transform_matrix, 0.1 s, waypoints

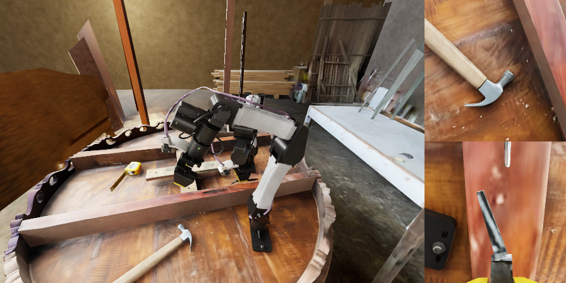R 75 88 135, -1 4 -100, 35 -94 -4, 11. L 277 270 305, 48 1 -88, -1 -100 -1, 94. Camera 149 713 663, 7 -87 -48, -100 -8 0
right matrix: 0.938 0.345 -0.006 0.075 0.345 -0.938 0.042 0.088 0.009 -0.042 -0.999 0.135; gripper: 0.011
left matrix: 0.880 -0.010 0.475 0.277 -0.014 -1.000 0.005 0.270 0.475 -0.011 -0.880 0.305; gripper: 0.094

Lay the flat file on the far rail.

right matrix: 0.951 0.309 0.009 0.052 0.309 -0.951 -0.007 0.080 0.006 0.010 -1.000 0.127; gripper: 0.000
